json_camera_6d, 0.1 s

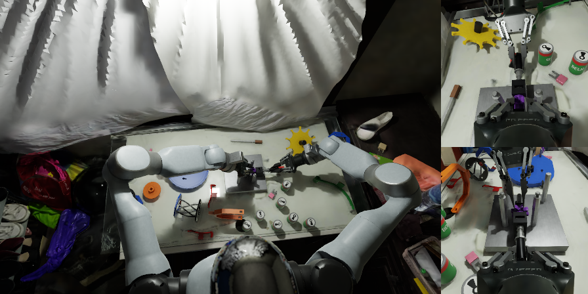R 247 112 1254, -75 36 56, -7 -88 47, 17. L 153 108 1226, 63 22 75, 8 94 -34, 19. Camera 1230, 0 -46 -89
{"right": {"position": [0.247, 0.112, 1.254], "rotation": [-0.657, -0.310, -0.687, -0.073, -0.881, 0.467], "gripper": 0.017}, "left": {"position": [0.153, 0.108, 1.226], "rotation": [0.776, -0.274, -0.569, 0.081, 0.937, -0.341], "gripper": 0.019}}

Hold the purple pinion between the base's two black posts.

{"right": {"position": [0.240, 0.112, 1.253], "rotation": [-0.652, -0.315, -0.690, -0.074, -0.879, 0.471], "gripper": 0.000}, "left": {"position": [0.153, 0.108, 1.226], "rotation": [0.776, -0.272, -0.569, 0.080, 0.937, -0.340], "gripper": 0.000}}
